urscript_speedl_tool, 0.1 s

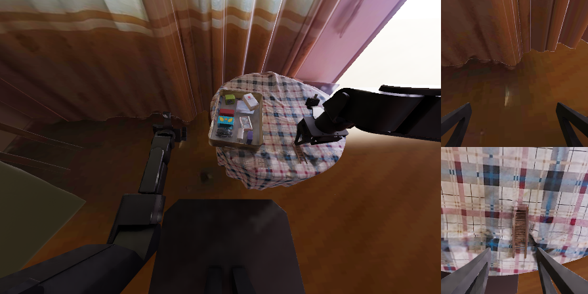R 288 353 222, -1 100 3, 100 1 4, 52. L -237 500 398, -8 51 86, 99 14 1, 99. Base. Camera 418, 0 87 50, 100 0 0

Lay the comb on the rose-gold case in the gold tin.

speedl(in_tool([-0.009, 0.007, 0.034, 0.00, -0.05, 0.03]), a=5) # right
rq_move(119) # right
speedl(in_tool([0.000, 0.000, 0.000, 0.00, 0.00, 0.00]), a=5) # left
rq_move(2) # left
set_base([0.000, 0.000, 0.00])
